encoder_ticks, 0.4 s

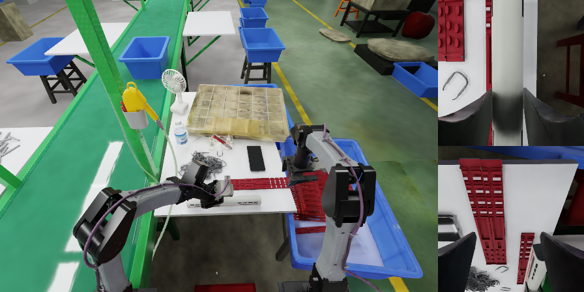R joints -1 117 102 -75 5 89, 390 -294 103, 0 -8 -100, -100 0 0, 74. L joints -36 106 66 -12 31 47, 320 -3 52, 12 -73 -68, -99 -1 -17, 32. Camera -94 0 816, 69 -1 -73, -3 -100 -1
2039,3378,3206,1193,2104,3062,74,1639,3253,2795,1912,2399,2583,32

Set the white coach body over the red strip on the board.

2039,3378,3206,1193,2104,3062,74,1654,3266,2807,1915,2407,2596,0
